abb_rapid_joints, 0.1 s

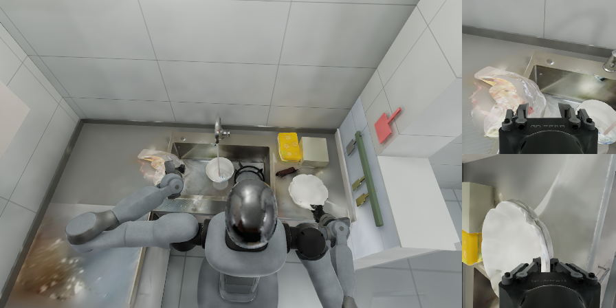R joints -128 63 68 135 134 -15 45, 262 -371 268, 62 10 -78, -77 -12 -63, 14. L joints 0 9 58 -140 -116 10 -58, 411 371 384, 68 18 -71, 26 -97 0, 54. Camera -199 40 1590, 50 3 -86, 5 -100 0
T_ROB_R: MoveAbsJ [-128.3,63.3,68.5,135.4,133.9,-15.3,45.2], vmax, fine, tool0;
T_ROB_R: g_MoveTo 13.6;
T_ROB_L: MoveAbsJ [0.1,9.3,57.8,-139.5,-115.9,9.7,-57.7], vmax, fine, tool0;
T_ROB_L: g_MoveTo 54.2;

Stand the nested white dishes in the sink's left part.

T_ROB_R: MoveAbsJ [-128.3,63.3,68.6,135.7,133.9,-15.4,44.9], vmax, fine, tool0;
T_ROB_R: g_MoveTo 0.0;
T_ROB_L: g_MoveTo 54.5;
